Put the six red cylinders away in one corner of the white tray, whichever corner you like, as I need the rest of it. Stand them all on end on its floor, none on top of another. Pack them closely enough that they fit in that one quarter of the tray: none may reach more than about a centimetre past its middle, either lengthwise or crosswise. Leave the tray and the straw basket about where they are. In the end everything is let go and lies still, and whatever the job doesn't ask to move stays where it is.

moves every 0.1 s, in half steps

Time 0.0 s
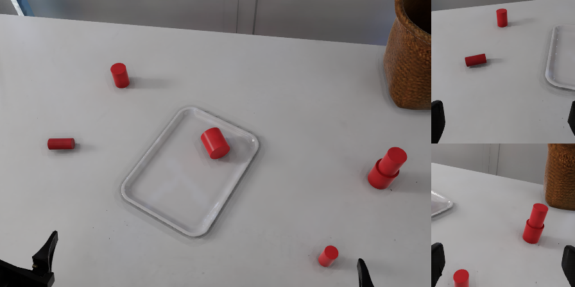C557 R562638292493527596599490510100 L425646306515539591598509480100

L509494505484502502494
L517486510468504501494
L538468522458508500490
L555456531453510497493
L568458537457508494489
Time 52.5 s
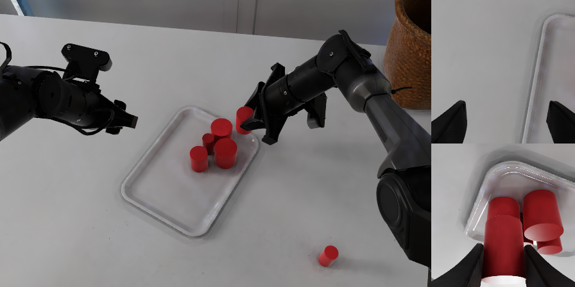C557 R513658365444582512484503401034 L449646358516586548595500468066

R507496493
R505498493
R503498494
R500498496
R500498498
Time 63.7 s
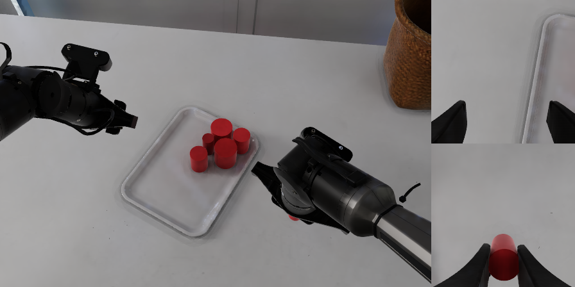C557 R533656318515597522580501441023 L449646358516586548595500468066

R447482535500476500490
R447484535500476500490
R442486540498472500490
R431486549498468500490
R447488533498474500490
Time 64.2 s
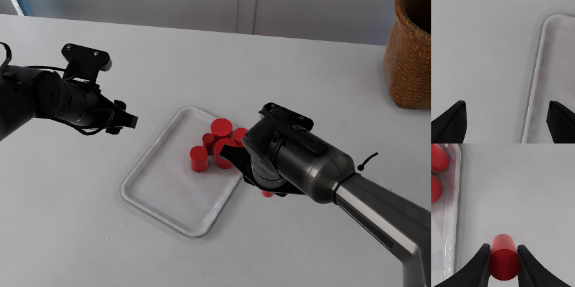C557 R522655329511596524590501456023 L449646358516586548595500468066

R445492534500474500490
R439494538500472500490
R432494547500470502490
R445494534500476502490
R452496527500478502490
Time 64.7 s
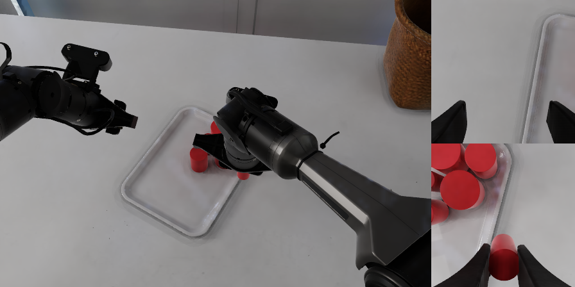C557 R510656338506596526596501473023 L449646358516586548595500468066

R458498522500480500490
R460498520500480500490
R465498515500484502490
R469496513498486502490
R473494509500488502490
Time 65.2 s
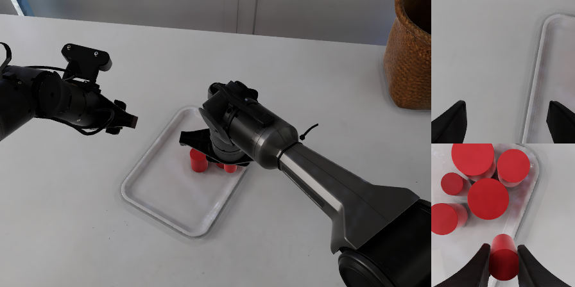C557 R505658343504596526598500482023 L450646358516586548595500468066

R475492509500490502490
R477492506500490502490
R477492506500490502490
R476492504500490502490
R480490502500492502490
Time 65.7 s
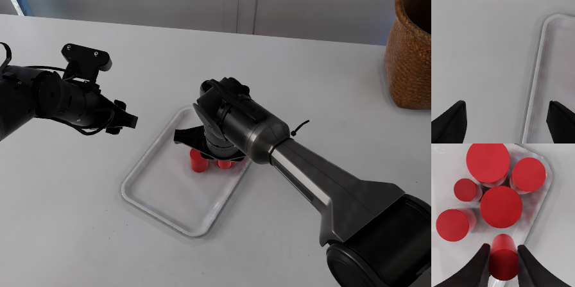C557 R503659345503596526599500487023 L450646358516586548595500468066

R486488497
R487486495
R489486495
R489486495
R489488495
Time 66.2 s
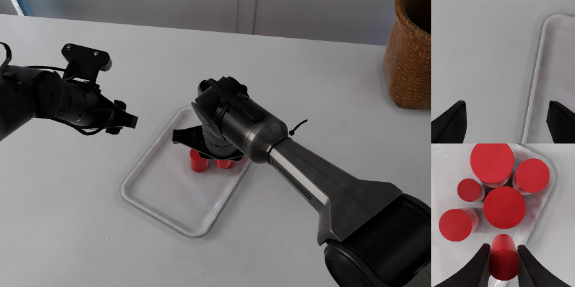C557 R502659346503597526599500489023 L449646358516586548595500468066

R492488497
R494490499
R496492498
R498494500
R500494500
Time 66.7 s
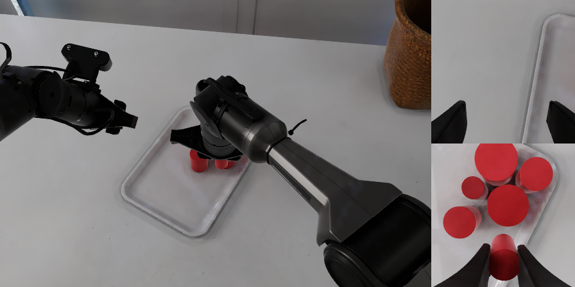C557 R501659345502597525599501490023 L449646358516586548595500468066

R500496500
R500496500
hold
hold
hold
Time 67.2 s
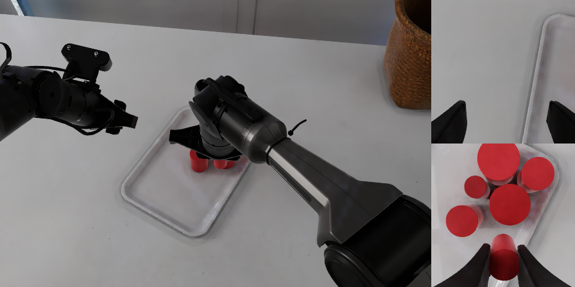C557 R500658345502597526599501490023 L450646358516586548595500468066

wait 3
R502522500
R502544500
R502558502
R501562508
R503556510
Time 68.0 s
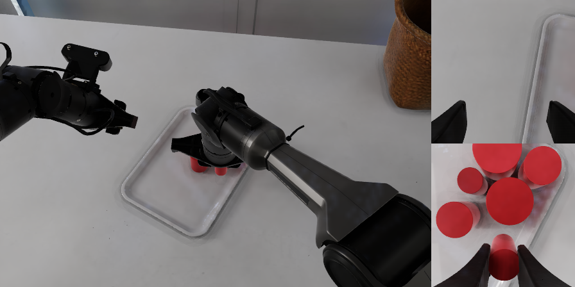C557 R501664344501597525600501491023 L450646358516586548595500468066

R505552510
R507540509
R507534509
R507530509
R507528507
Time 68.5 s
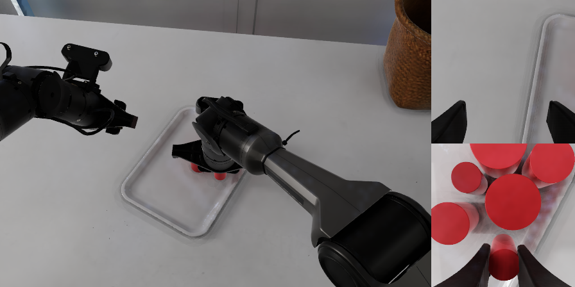C557 R500669344501597525600501491023 L450646358516586548595500468066

R507524507
R509520507
R509518507
R507518507
R507518507
